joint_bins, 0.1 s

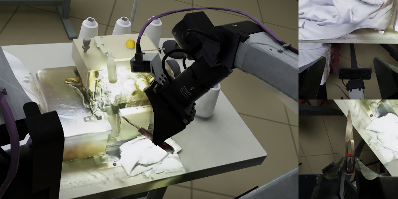R joints 11 73 63 -65 -30 -30, 204 -100 163, 11 53 -84, 73 -62 -29, 17. L joints 11 85 110 -87 5 9, 273 254 317, 48 0 -88, 0 -100 1, 87. Camera -223 226 714, 63 -42 -66, -37 -90 22

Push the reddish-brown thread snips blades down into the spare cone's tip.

118 127 129 123 123 132 0 128 128 128 128 128 128 255
